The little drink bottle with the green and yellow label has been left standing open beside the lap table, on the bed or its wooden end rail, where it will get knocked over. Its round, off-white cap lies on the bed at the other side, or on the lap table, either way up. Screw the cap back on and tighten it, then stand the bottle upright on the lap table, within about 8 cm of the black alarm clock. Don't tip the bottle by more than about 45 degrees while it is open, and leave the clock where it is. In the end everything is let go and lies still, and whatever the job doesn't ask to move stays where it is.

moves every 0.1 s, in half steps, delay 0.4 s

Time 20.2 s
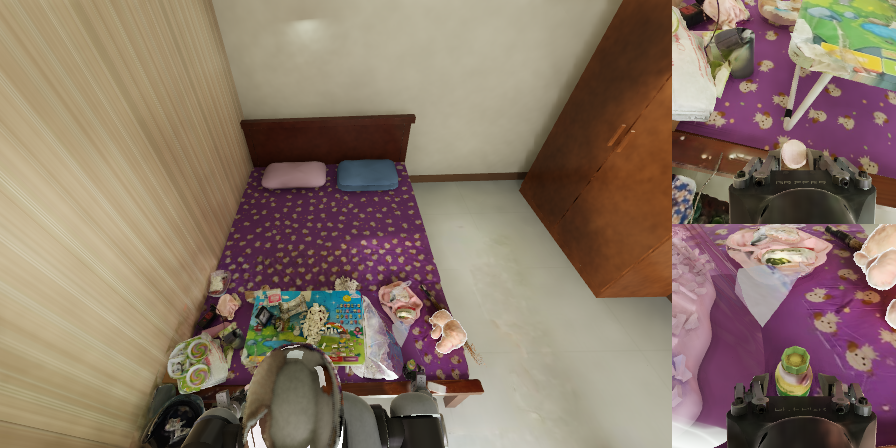C546 R587901375505567574600501492060e561770284 L388859338502579562597483519032e401751215

R500500498500500500460
R500502498498500500460
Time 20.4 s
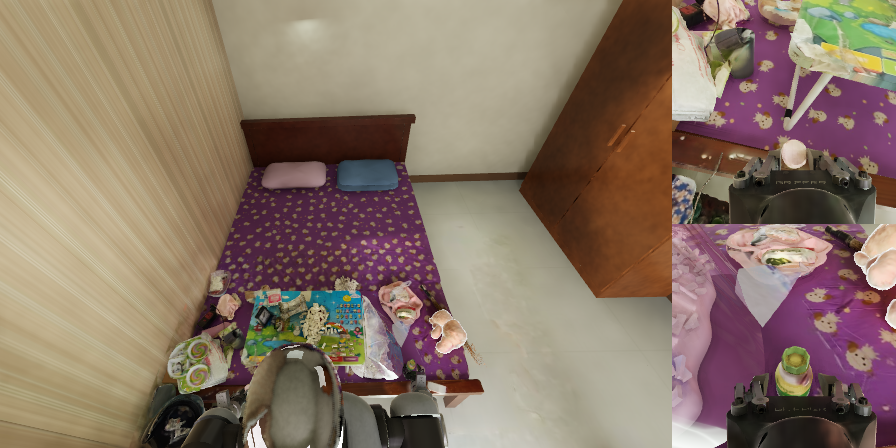C546 R587901375505567574600501492060e561770284 L388859338502579562597483519032e401751215

R500502498498500500460
R502500498500500500460
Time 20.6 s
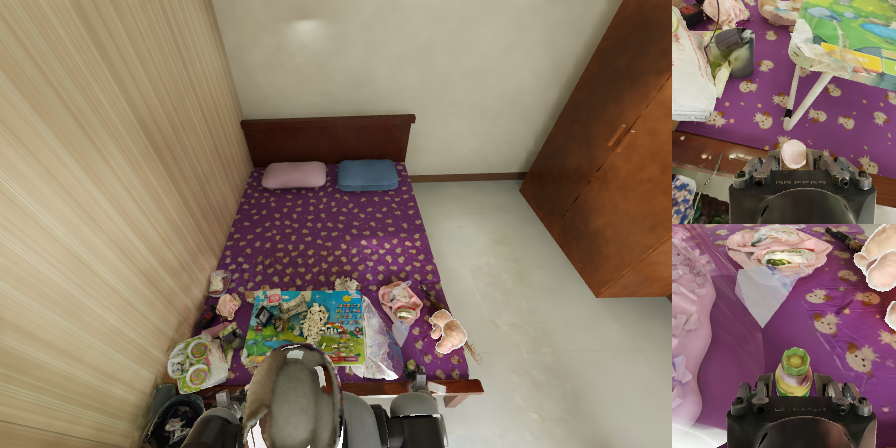C546 R587900375506567574600500492042e561770283 L388859338502579562597483519032e401751215

R501502496
hold
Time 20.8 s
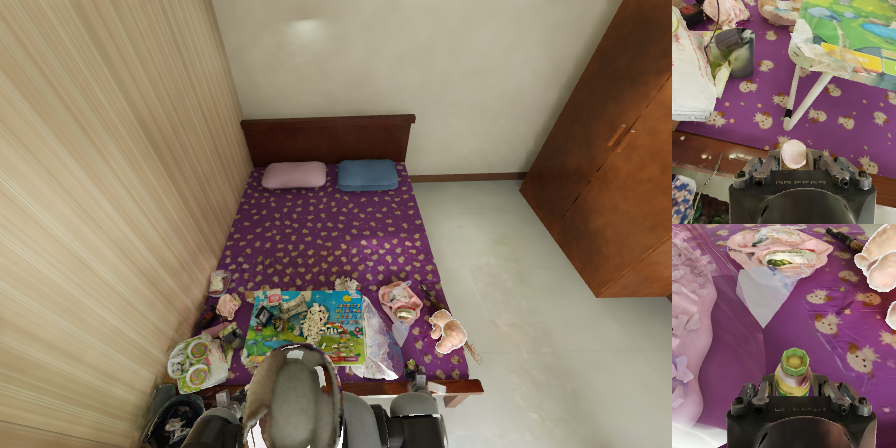C546 R587900376505567574600500492042e561770283 L388859338502579562597483519032e401751215

hold
hold
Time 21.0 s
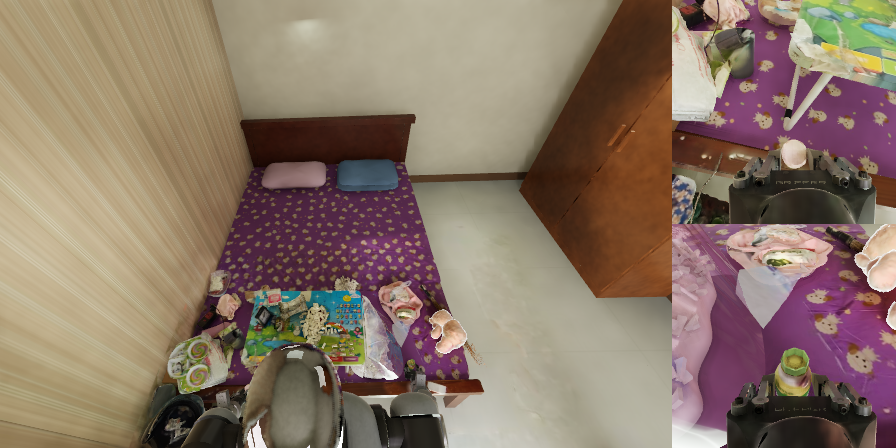C546 R587900375505567574600500492042e561770283 L388859338502579562597483519032e401751215

R503468496 L519480496500502498490
R503436494 L537460495502504498490
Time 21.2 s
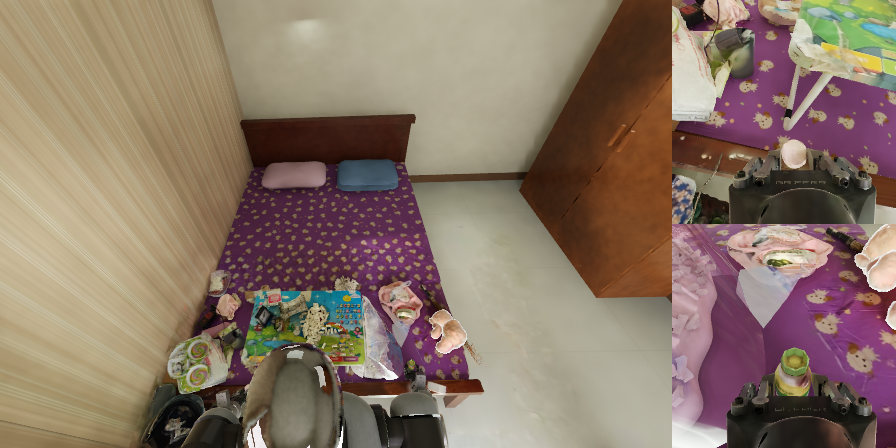C546 R587900375505567574600500493042e561770283 L388859338502579562597483519032e401751215

R504390501 L559442500503508496490
R504362513506498499490 L570432503503510496490e487470474
R502350518508498499490 L577428512504508497490e485474480
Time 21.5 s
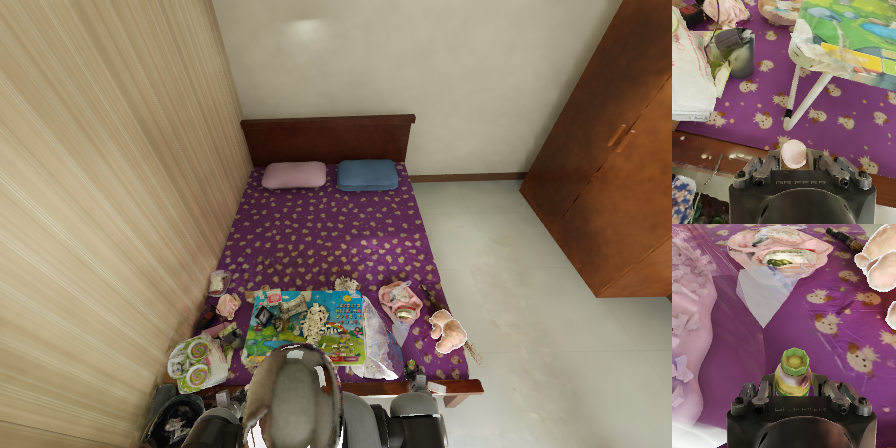C546 R587900374505569572600501492042e561770277 L389857338502579562597483518032e401750214

R496352518508498499490 L583432515503508496490
R489356523506498499490 L584434523501508496490
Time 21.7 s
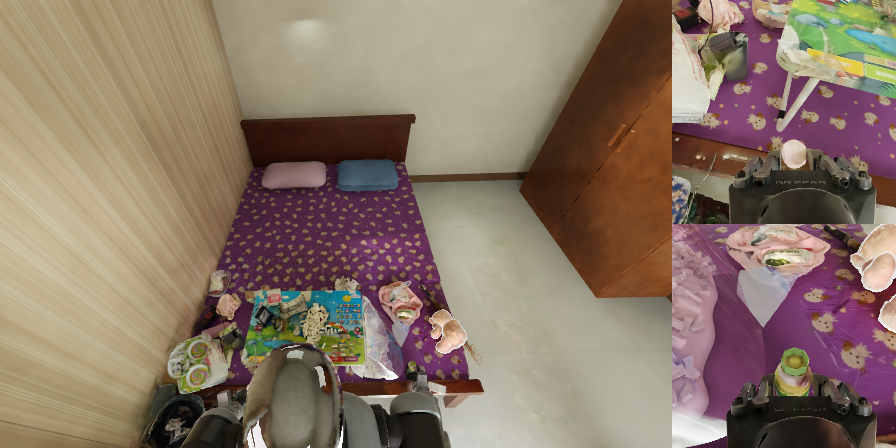C546 R587894372506570572600501492042e562770267 L393854337504578562597482517032e401749212

R486356526 L581434531500508498490
R482354530506494499490 L578438538502508498490e477508519
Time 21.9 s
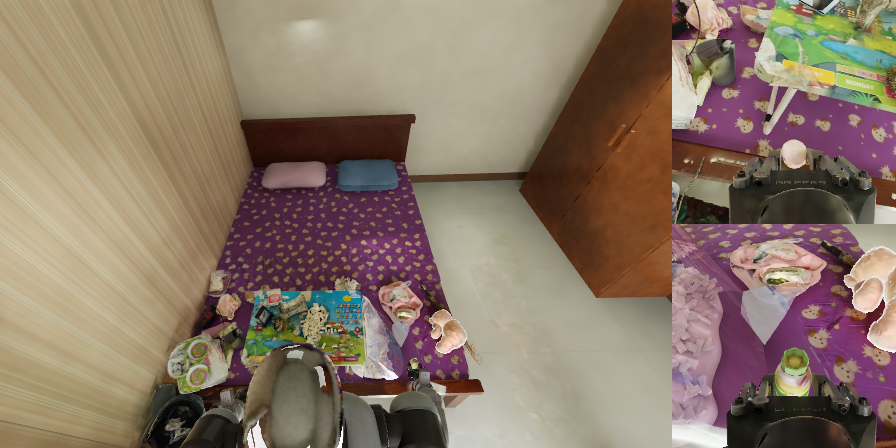C546 R588878372505569572600500492042e565767252 L401845338507577563597481514032e400746209

R480358528504490497490 L575442542503506496490e468512528
R478360529503480494490e555462477 L573448542500506498490
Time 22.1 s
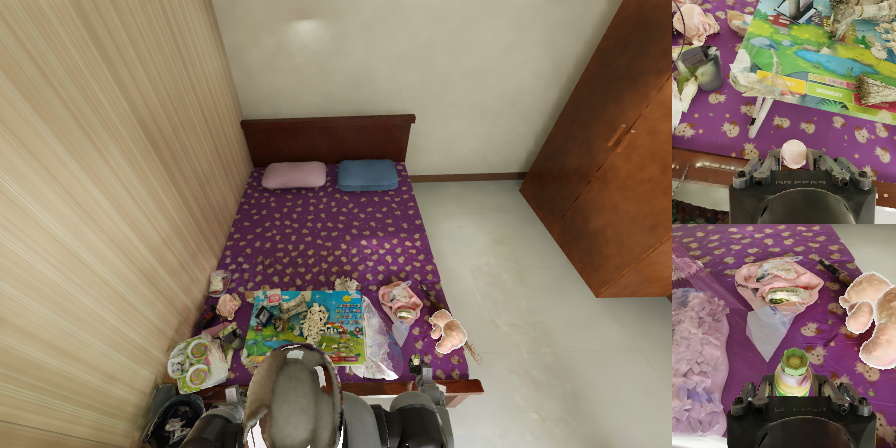C546 R587865372505569572600500492042e566764245 L409839339509578562597480511032e401745209

R472360531503472492490e574456490 L573448544500506498490
R456370530503464490490 L570450548501504496490e470528559
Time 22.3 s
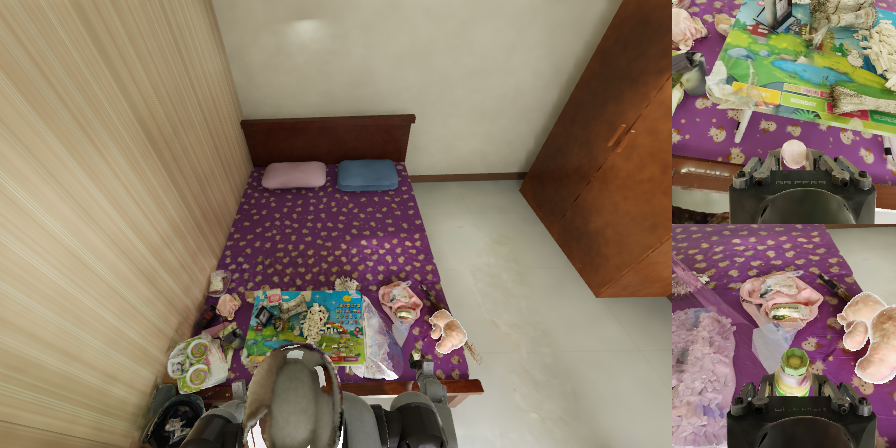C546 R585852374504569572600500494042e568761240 L417833343511577562597479509032e400746210

R435380532503458490490 L564454549499504496490e431520578
R411406533504454488490 L558460548
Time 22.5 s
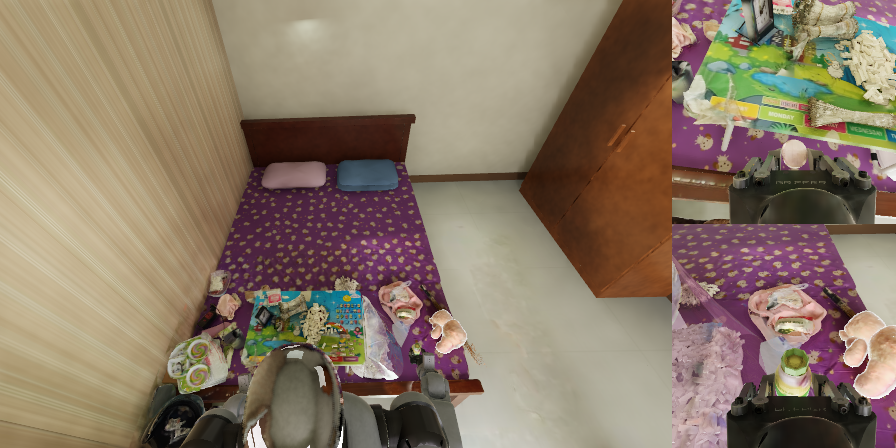C546 R583839376501569572600499499042e573757237 L423828347512578562597479508032e399749214

R393426532506452487490 L558464546
R377456530507452491490e565472561 L555470544498502498490e469522583
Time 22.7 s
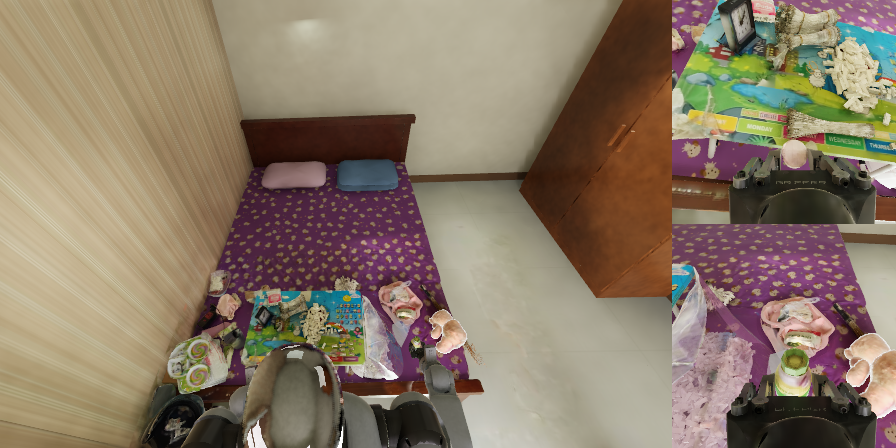C546 R579827379495570572599496512042e581753237 L430824352514578561597477507032e397752219

R373476532509452491490e555480572 L549472543e473520583
R370496525509452491490 L541476542
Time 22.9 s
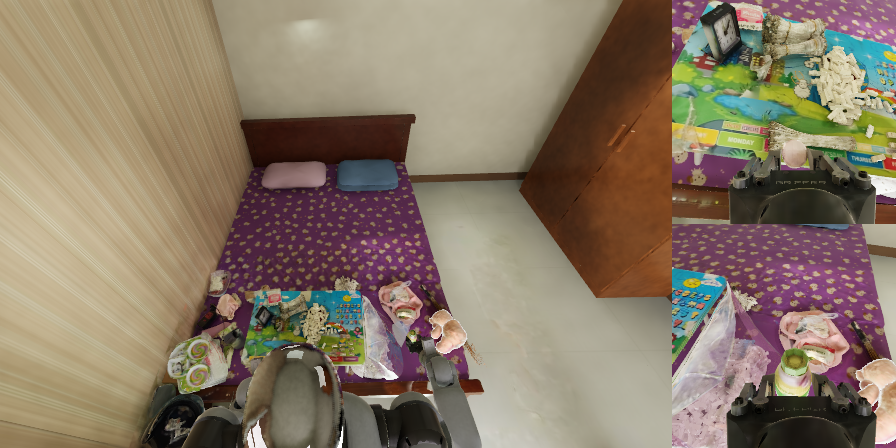C546 R573819381488570571597493523042e586750239 L434820356515578561597477506032e393754225

R370504525511452491490 L543482538
R374510526513454492490 L540484535500498498490e504518559
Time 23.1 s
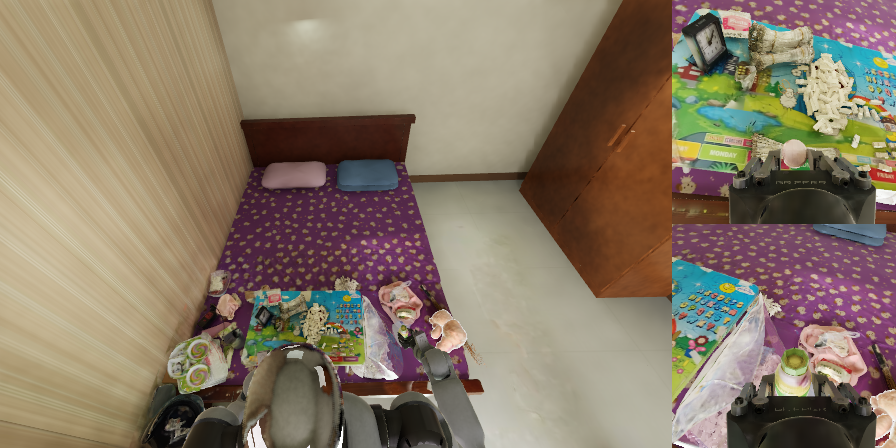C546 R559812384477569569589487543042e594747246 L442816362516578560597475506032e390757235

R374510526513454494490 L536486533e501514557
R374510526515456494490 L531490528504498503490
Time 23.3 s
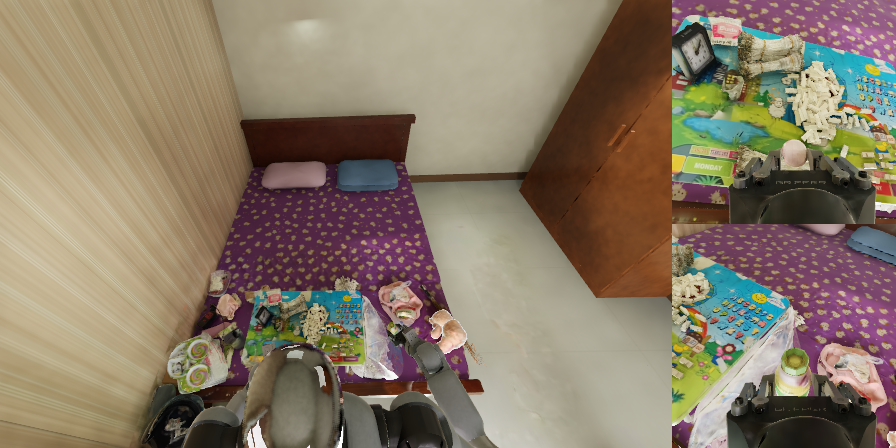C546 R545812387468568566580482557042e598746253 L445813366516578561597476506032e389760242

R375506528517456494490 L531490528506498503490
R372508525517456496490 L531492522507498505490e496504544
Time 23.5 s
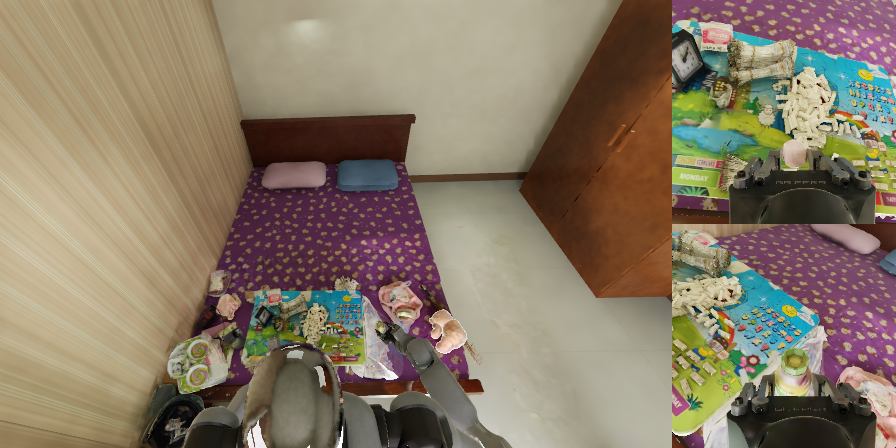C546 R532813389459567563569477569042e599747261 L450811371516578561597475507032e390762248

R373508528518458498490 L527490524509498507490e483498550
R374510526518464498490 L529492522513500510490
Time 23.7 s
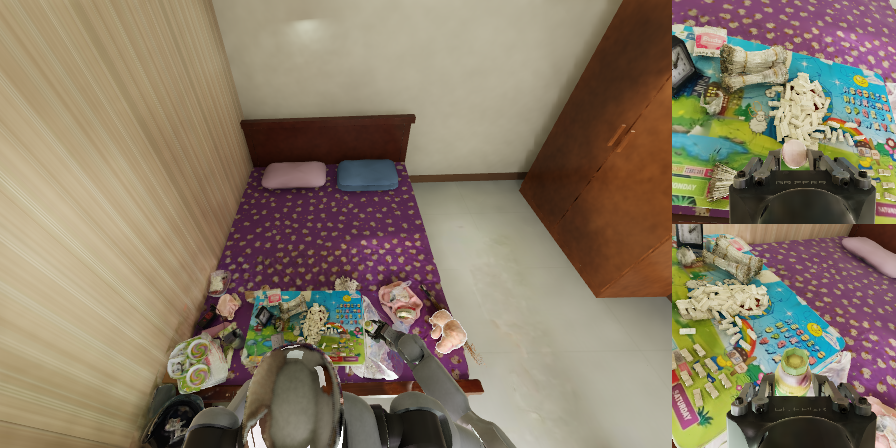C546 R519814391451565559556471578042e598750268 L452810374515577562597475507032e391764252

R376512526516470498490 L531492524517502512490
R374510524512476502490 L537492525520504515490e496500542
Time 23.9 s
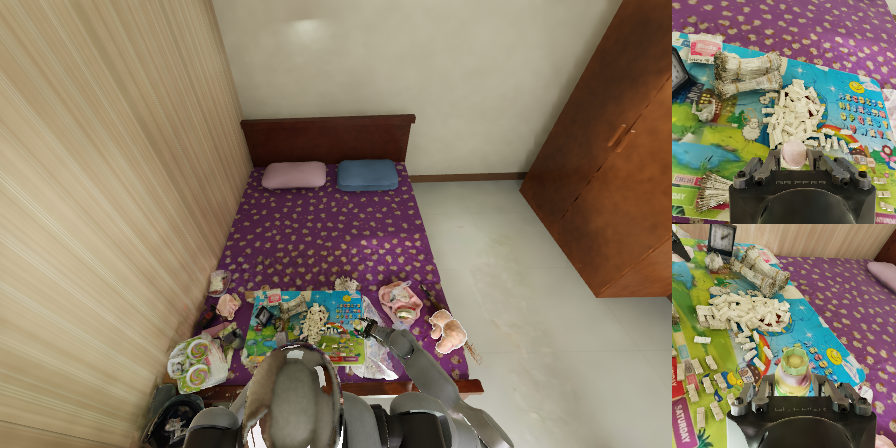C546 R509815392445563555546467583042e596752274 L455809376514576564597476508032e392765255

R376508524508482501490 L536488531524506517490e491498549
R398506521504490501490e426530539 L531492526522508519490
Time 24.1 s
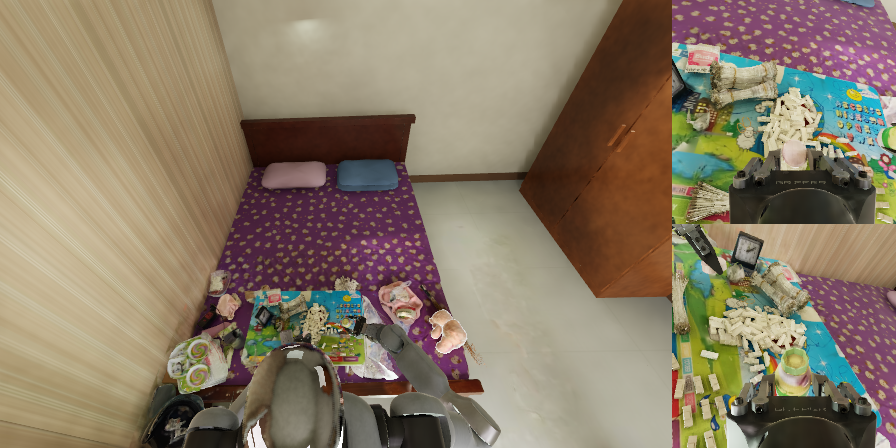C546 R493817396437559550530459586042e590756284 L458807380510572569598479508032e392765260

R419504518e436524526 L527494522518506516490
R460502511 L519498511511504508490
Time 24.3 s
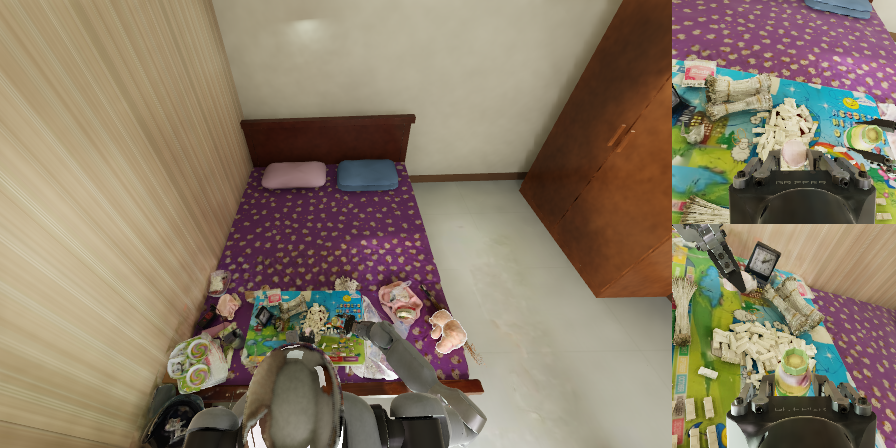C546 R481818398433557547523455587042e583759290 L462806383507567574598483506032e392765264

R487498506 L508504501
R503498506 L501504496
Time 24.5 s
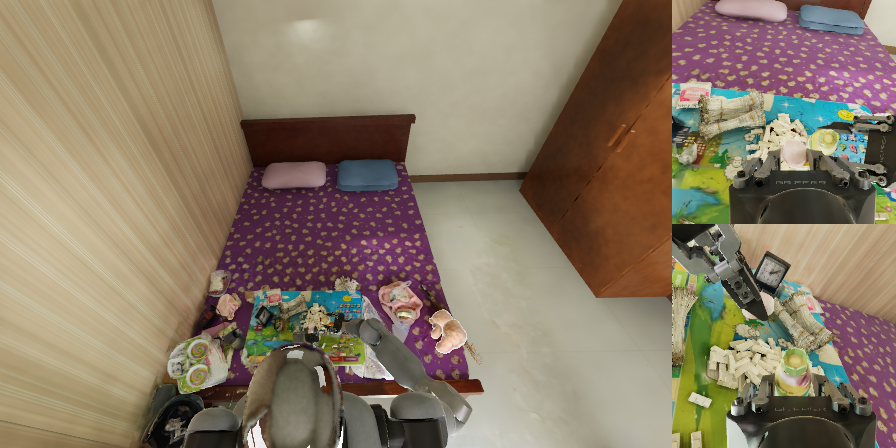C546 R472819399431557545519454587042e578761294 L464804386505562578599489503032e392765268

R501496504 L501502496
R499494504 L501502496
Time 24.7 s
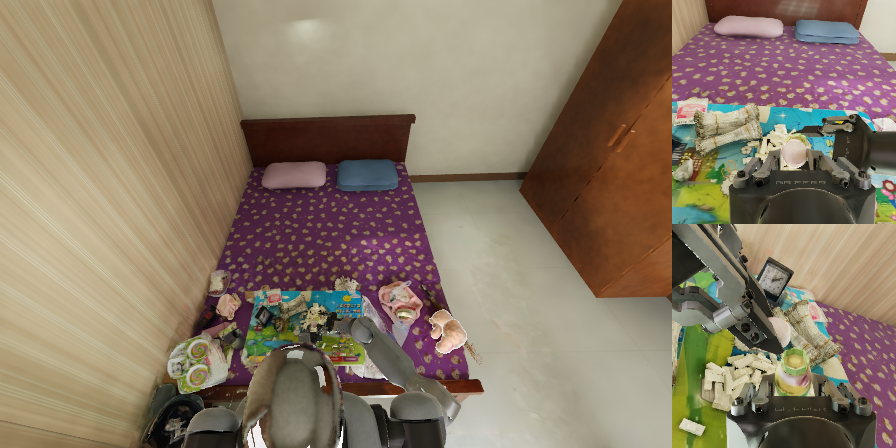C546 R464819400431556545519454587042e572764296 L467803388504557582600493500032e393765270

R499496504 L501502496
R499496504
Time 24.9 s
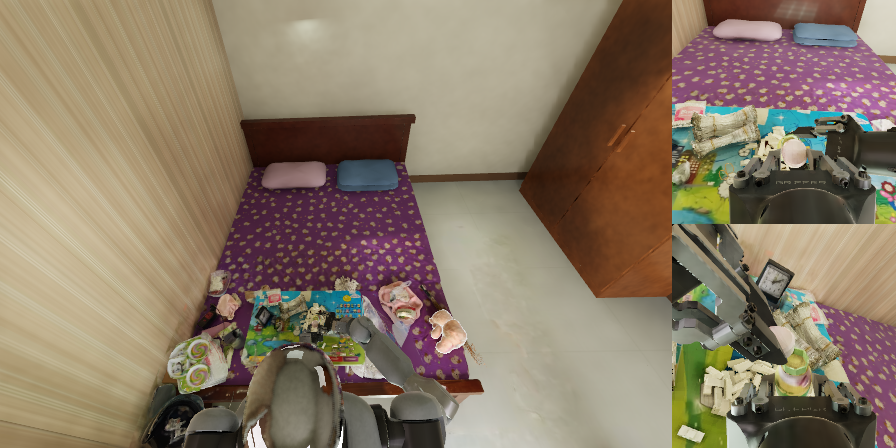C546 R464820400431557545519454587042e572764296 L467803388504557582600493500032e393765270

R500496502
hold
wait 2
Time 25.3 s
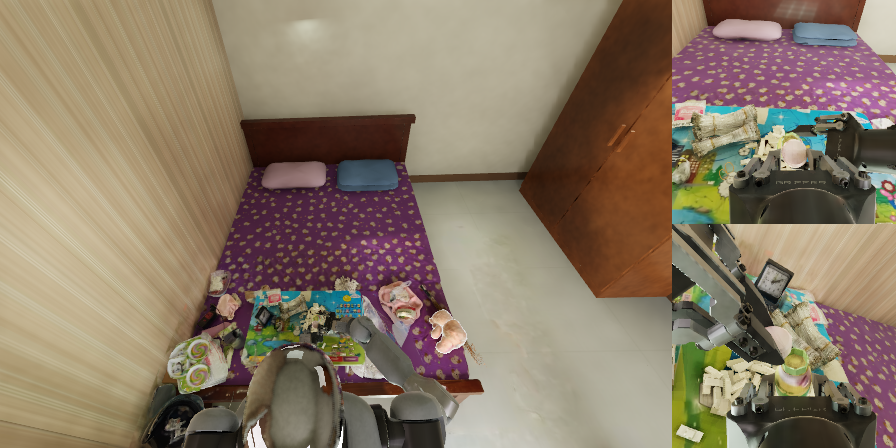C546 R464819400431556545519454587042e572764297 L467804388504557582600493500032e392765270

L498502516
L498504534
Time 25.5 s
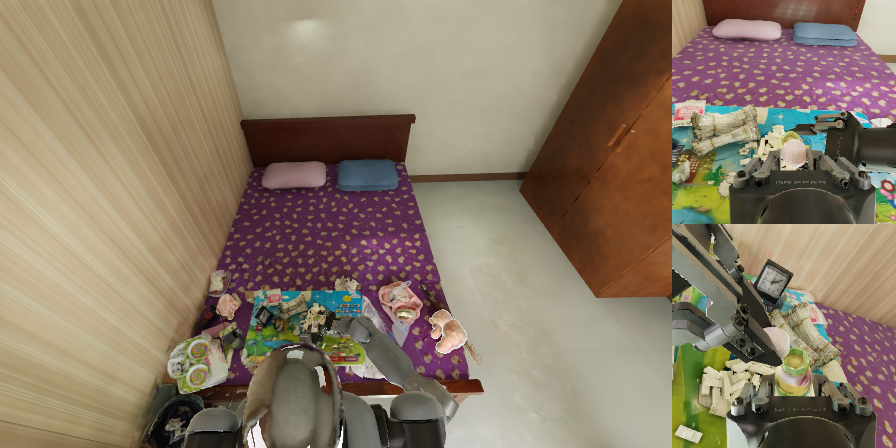C546 R464819401431556545519454587042e572764297 L467804388504557582600493500032e392765270

L496504542
L495506538
L497512526
L498514516
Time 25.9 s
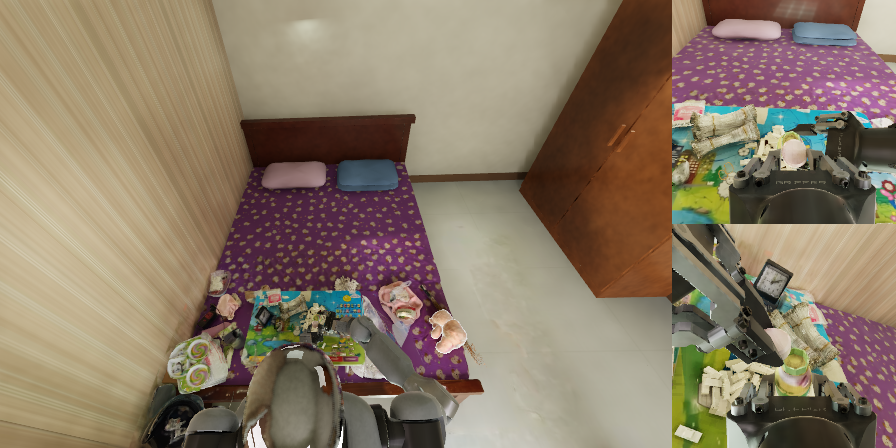C546 R464819401431556545519454587042e572764297 L467804390504557582600494499032e393765272

L500516512e496496518
L500516512e495496520
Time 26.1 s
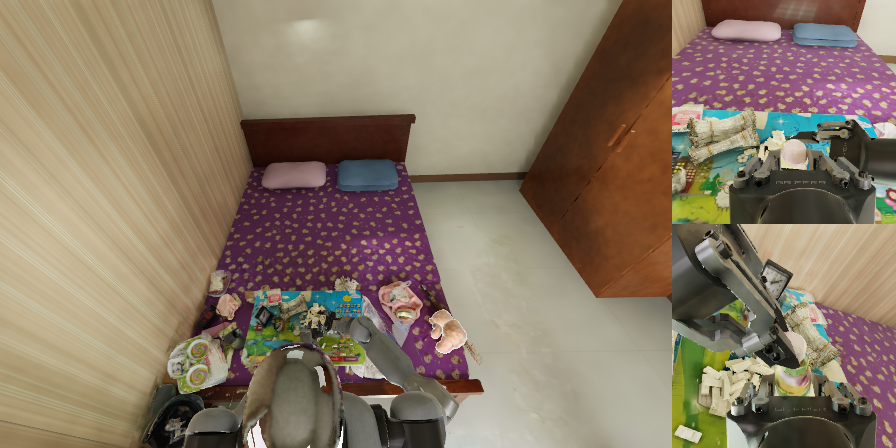C546 R464819401431556545519454587042e572764297 L466805394504557582600494499032e394766274

L501518510
L501518510
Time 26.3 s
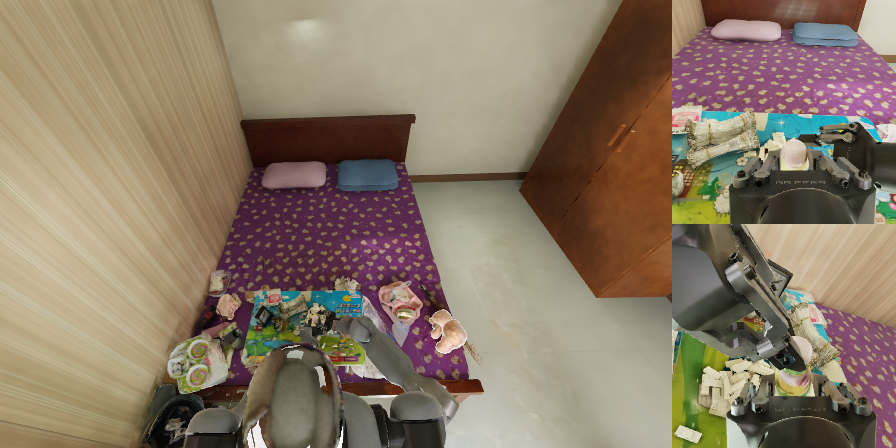C546 R464819401431556545519454587042e572764297 L466806395504557582600494500032e394766275

R496498497 L499514508
R492496497 L496510503
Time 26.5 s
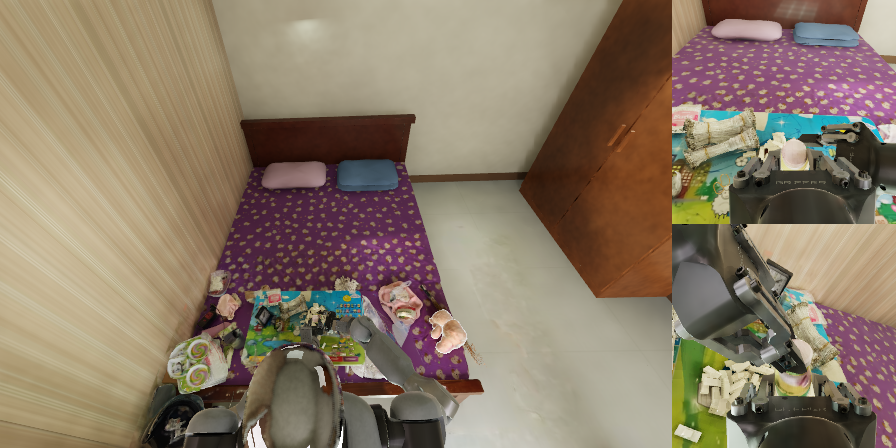C546 R465819401431556545519454587042e572764297 L466807397504557582600494500032e394765276

R489494494 L492508503
R489494494 L492508503
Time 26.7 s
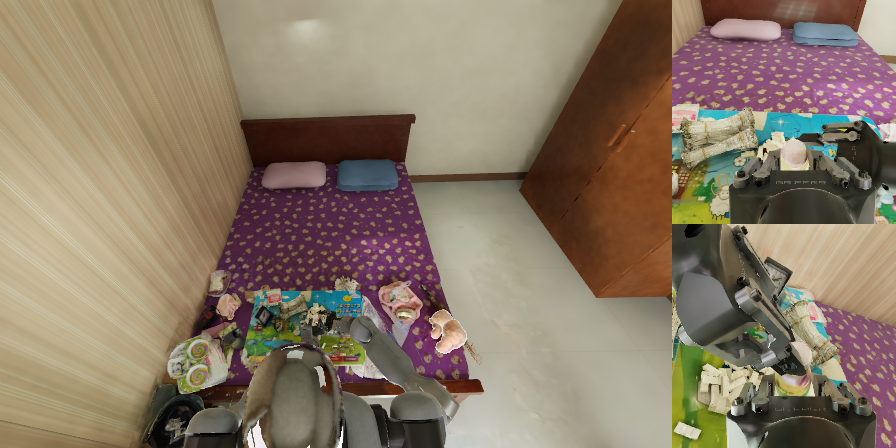C546 R466820401432557546519454587042e572764297 L467808397505556583600493499032e394765277

R489494494 L492508503
R489494494 L492508503
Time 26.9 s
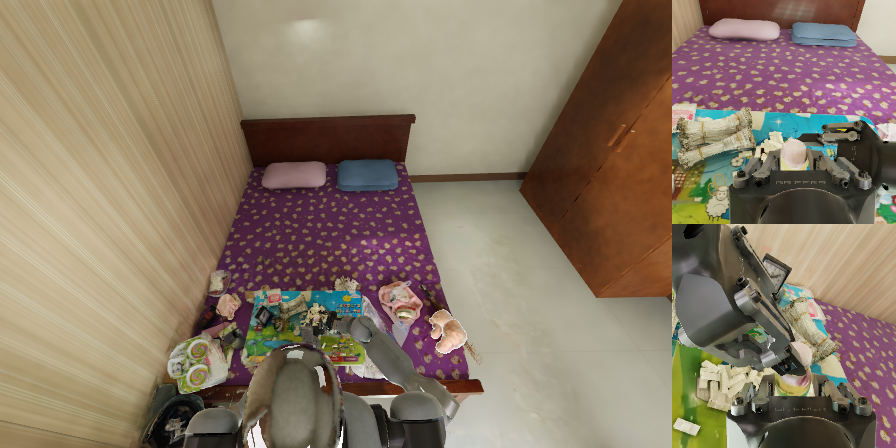C546 R466820402432557546519454587042e572764297 L468808397505556583600493499032e394765277

R491494495 L492508503
R491494495 L492508503
R489494494 L492508503
R491494495 L492508503
R491494495 L492508503
R491494495 L492508503
R491494495 L492508503
R491494495 L494508503498518512490
R491494495 L494508503501536520490
R489494494 L492508501503542525490
R491494495 L492506501503542525490
R492494497 L496506501503542525490
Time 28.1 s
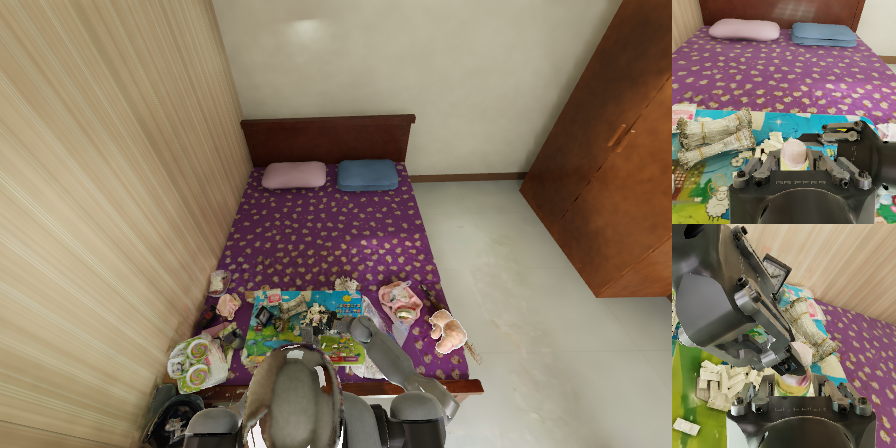C546 R466820402432557546519454587042e572764297 L468808398506556582600494496032e392764278

R494496497 L496506501503542525490
R496498497 L498506500501544524490e443434551
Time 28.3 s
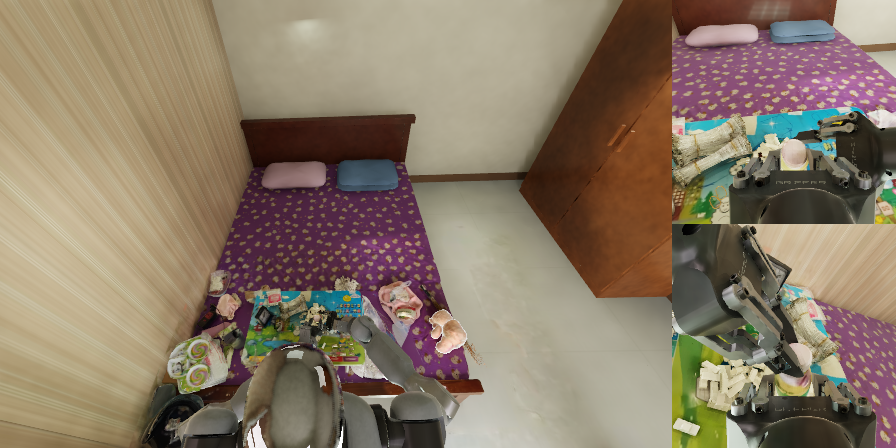C546 R466820401431557545519454587042e572764297 L468809398516556581597504478032e384759281

R496498497 L498506500501544524490e451432554
L496506501502524514490
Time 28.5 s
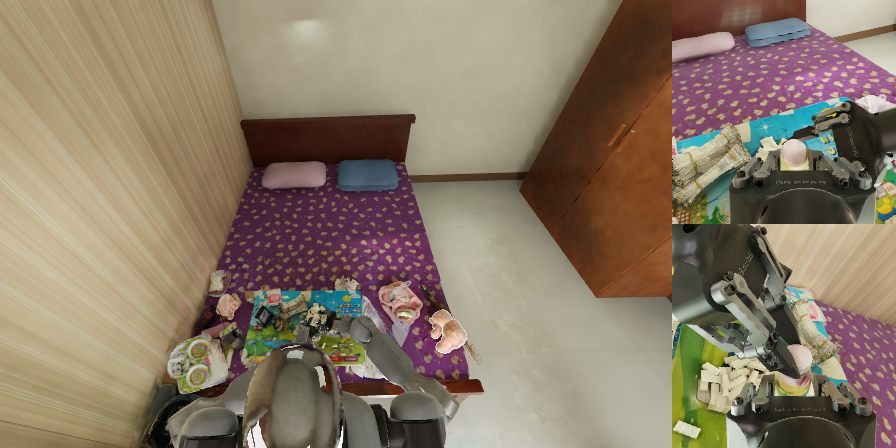C546 R465820401431557545519454587042e572764297 L468809398522557580594511467032e379755284

L496506501499504504490
L496506501
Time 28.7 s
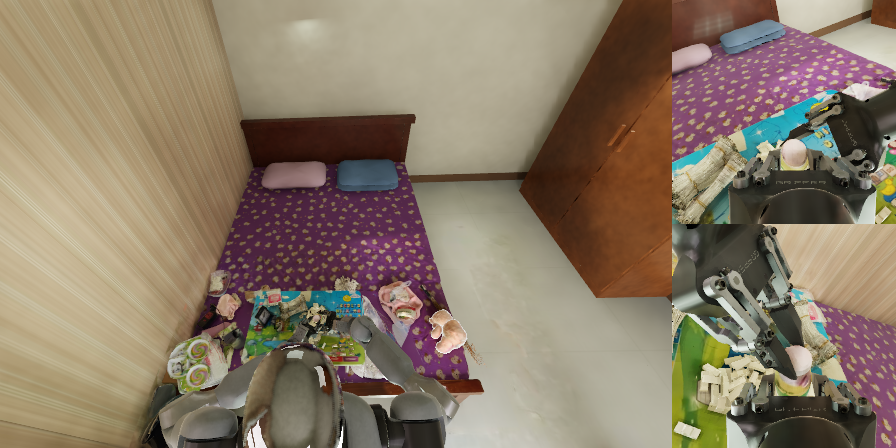C546 R465819401431557545519454587042e572764297 L468809398531558575583521449032e371748289

L496506501
L496506501
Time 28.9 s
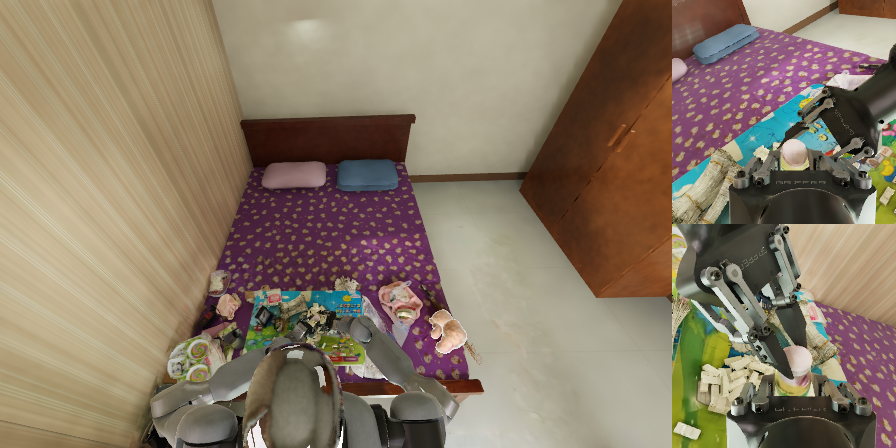C546 R465819401431556545519454587042e572764297 L468809397536560572576526440032e368743292

L496506501
L496506501
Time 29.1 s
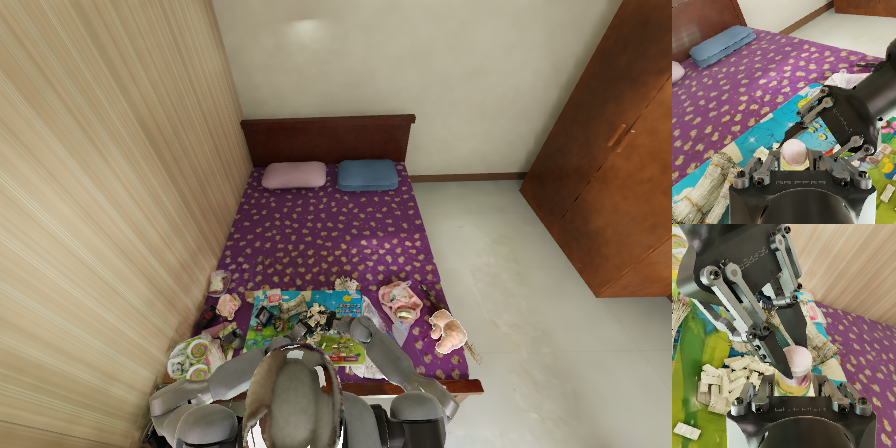C546 R465819401431557545519454587042e572764297 L468809397536560572576526441032e368743293

L496506501
L496506501
L496506501
L496506501
L496506501
L496506501
R498500500502498500506 L498506502500518512490
L498506502501536520490
L498506502501542522490
L498508502501542524490
L496508501501542524490
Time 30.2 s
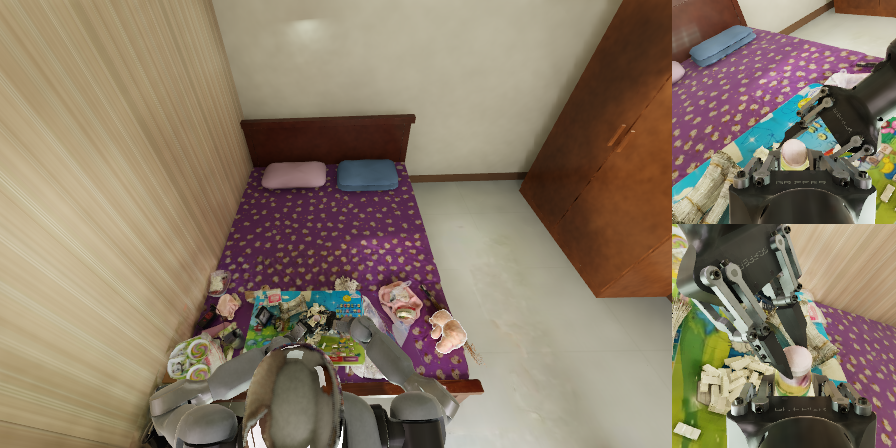C546 R465819401431556545519454587042e572764297 L468809397538560570572529437032e367741295

L496506501501542522490
L496506501503542523490
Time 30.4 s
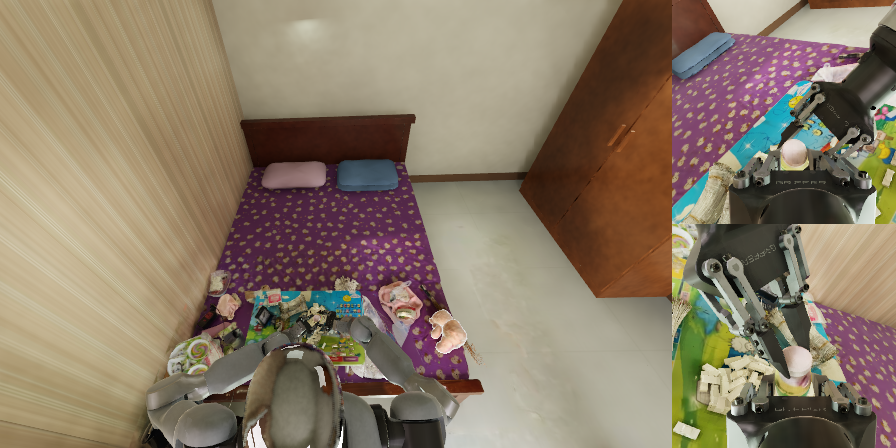C546 R465819401431556545519453586043e572764297 L469809397543563564558535427032e364736298

L496506501503542523490
L496506501501542524490
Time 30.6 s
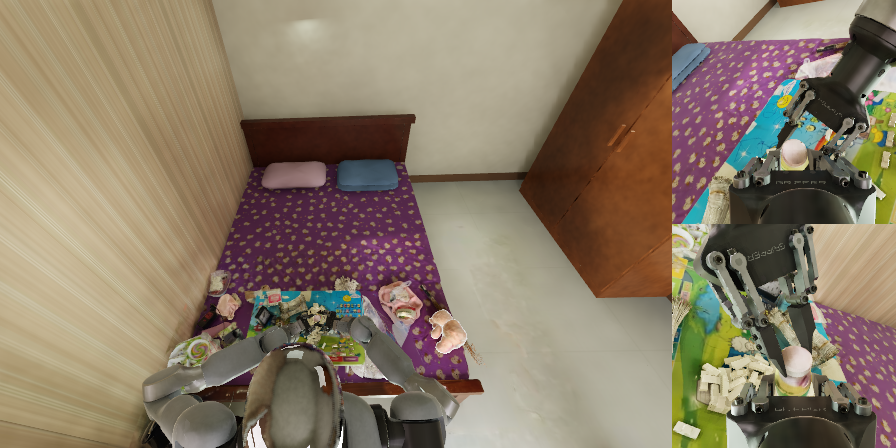C546 R465819401431556545519453586043e572764297 L469809397547567557542540419032e363731302

L496504501501542524490
L496502501503542523490
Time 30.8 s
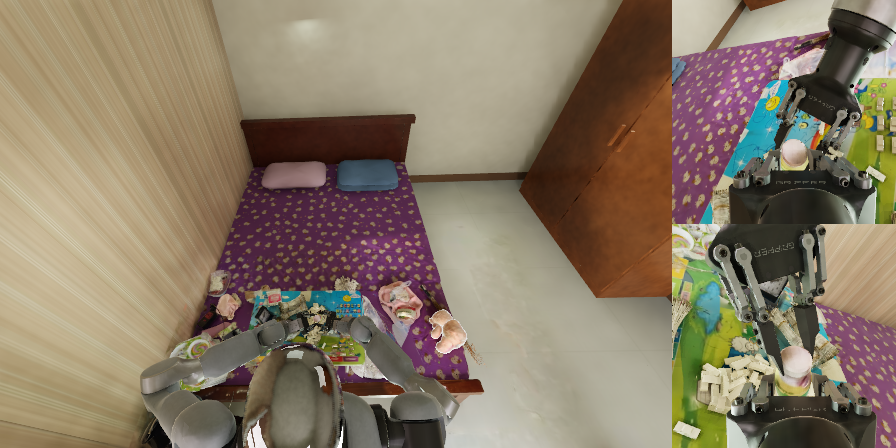C546 R465819401431556545518453586043e572764297 L469809397550569552530543415032e362727305

L496500499503542523490
L498500500503542523490
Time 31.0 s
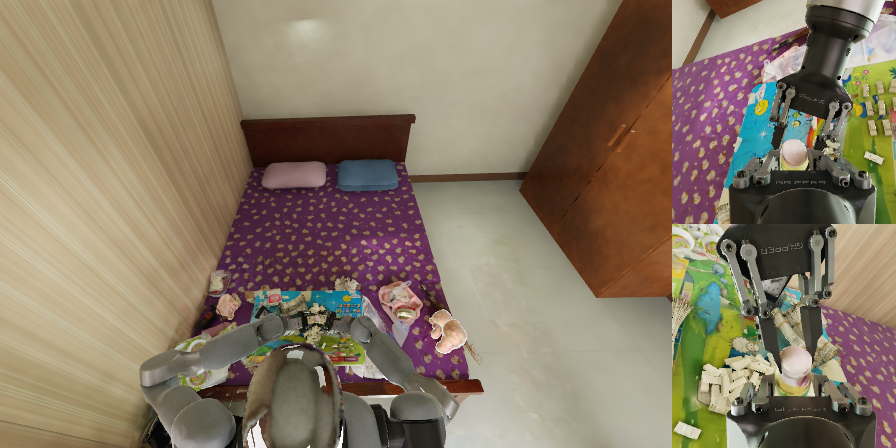C546 R465819401431556545518453587043e572764297 L469809396552574543508545411032e363722311

R504500503 L500500502503542523490
R506502503 L500502502503542523490
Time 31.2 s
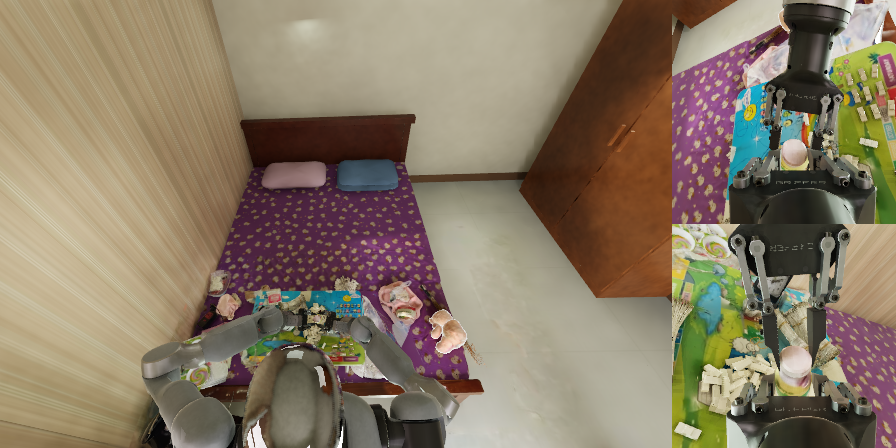C546 R465819401430556545518453587043e572764297 L469809396552578535490546412032e364719315

R507504505 L500502502503544525490
R507506505 L498502502501542524490e535490539
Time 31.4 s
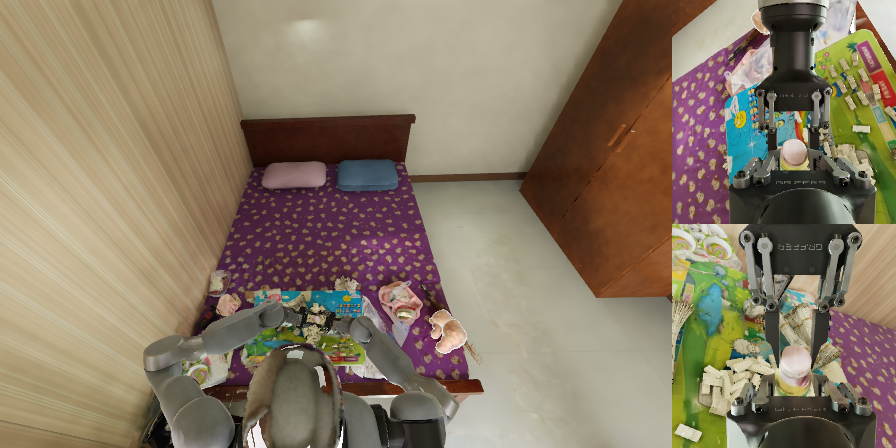C546 R464819400430556545518453587043e572764297 L468809396550582528472546416032e365716319

R508506503 L496502501501542522490e536494535
R508506503 L496502501503542523490
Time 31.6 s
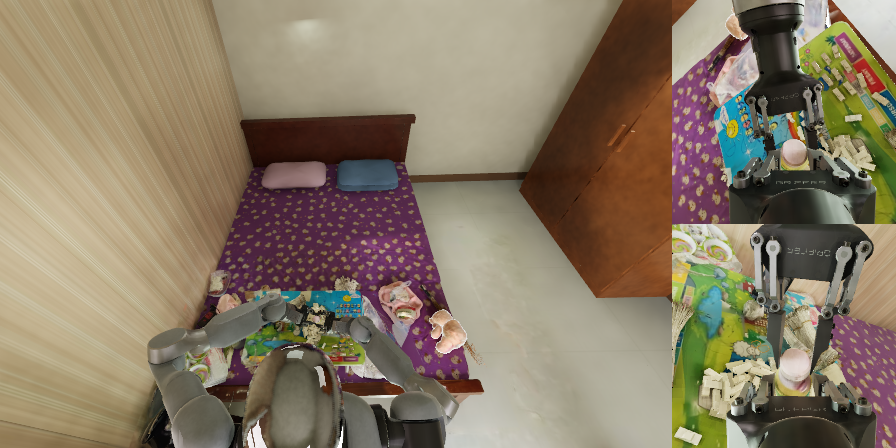C546 R464818400430555545518453586042e572764297 L469810395547586521455544422032e368713324

R508506503 L494502503503542525490
R508506503 L494500501500524514490
